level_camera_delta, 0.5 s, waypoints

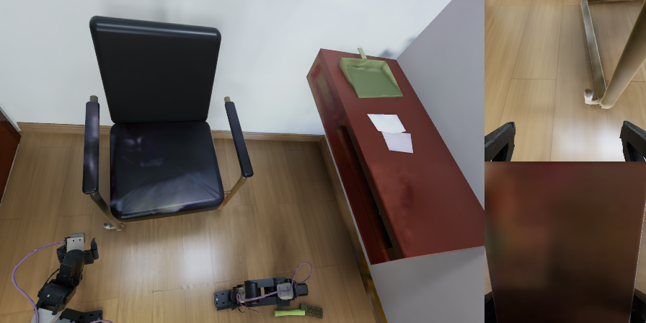R 594 1431 71, 19 98 2, 11 0 -99, 82. L -341 1169 223, -16 58 80, 98 1 19, 77. Camera 1460, 23 84 50, 96 -26 0

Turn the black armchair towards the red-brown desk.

R503412527503488491501 L502501504503507499499
